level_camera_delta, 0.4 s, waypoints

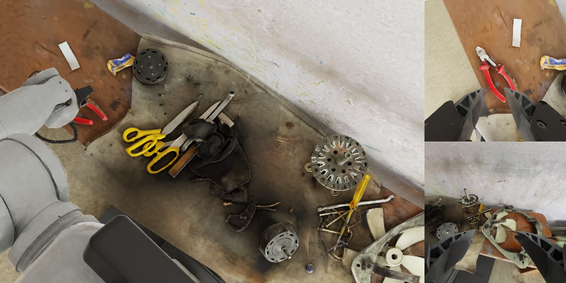R 363 1059 -165, 28 60 75, 93 3 -37, 79. L -348 1240 354, -13 97 20, 84 0 54, 34. Camera 1313, 0 98 22, 100 0 0

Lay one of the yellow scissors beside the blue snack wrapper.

L586515508510549499501
